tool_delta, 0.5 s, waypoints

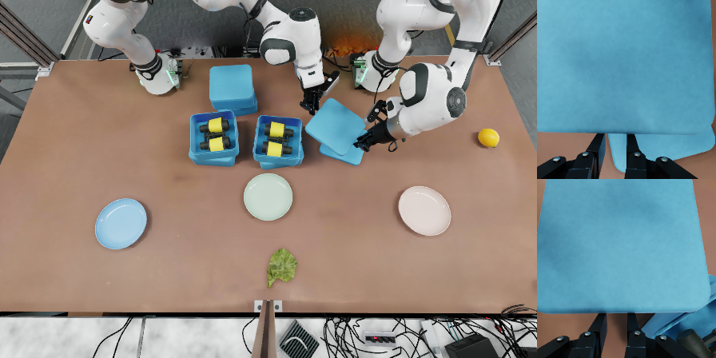R 172 764 560, 24 95 -19, -60 -1 -80, 24. L 339 790 429, -31 93 22, 59 0 81, 24. Camera 936, -1 94 33, 100 1 0

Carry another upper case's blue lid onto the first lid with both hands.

R537465585498503508499 L461526549498504504499
